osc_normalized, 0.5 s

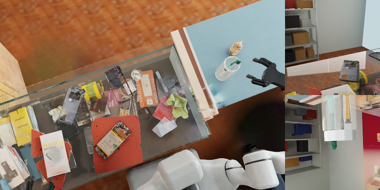R 300 -372 242, 70 71 0, -71 70 0, 61. L 201 478 117, 85 -40 -34, -42 -91 0, 62. Camera 157 100 1252, 19 -7 -98, -35 -94 0

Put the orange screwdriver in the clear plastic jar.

[-0.004, -0.005, 0.005, -0.006, -0.002, 0.001, -1.00, 0.000, 0.000, 0.000, 0.000, 0.000, 0.000, -1.00]
